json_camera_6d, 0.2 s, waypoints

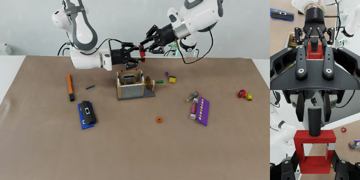R 36 -185 901, 97 -15 21, 20 96 -21, 61. L 42 -204 828, -80 28 53, -20 -96 22, 35. Camera 853, 3 -60 -80
{"right": {"position": [0.036, -0.185, 0.901], "rotation": [0.167, -0.242, -0.956, 0.196, 0.958, -0.208], "gripper": 0.061}, "left": {"position": [0.042, -0.204, 0.828], "rotation": [-0.572, -0.067, -0.818, -0.196, -0.956, 0.216], "gripper": 0.035}}

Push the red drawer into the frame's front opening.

{"right": {"position": [0.036, -0.186, 0.901], "rotation": [0.171, -0.242, -0.955, 0.197, 0.958, -0.208], "gripper": 0.020}, "left": {"position": [0.041, -0.204, 0.826], "rotation": [-0.564, -0.067, -0.823, -0.203, -0.955, 0.217], "gripper": 0.035}}
